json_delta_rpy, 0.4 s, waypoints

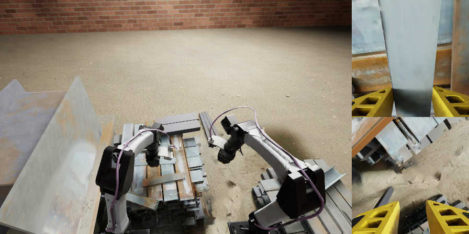R 282 -185 164, 10 18 -98, 85 -53 -1, 29. L 339 152 69, 0 0 -100, -100 1 0, 39. Camera -110 63 858, 70 -4 -71, -7 -100 -1

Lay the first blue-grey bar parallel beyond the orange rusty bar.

{"right": {"position": {"x": -0.1, "y": 0.1, "z": 0.0}, "rotation": {"roll": 0.0, "pitch": 0.1, "yaw": 0.0}}, "left": {"position": {"x": 41.6, "y": -26.9, "z": 5.5}, "rotation": {"roll": 0.2, "pitch": -0.1, "yaw": 7.3}, "grip": 0.00}}
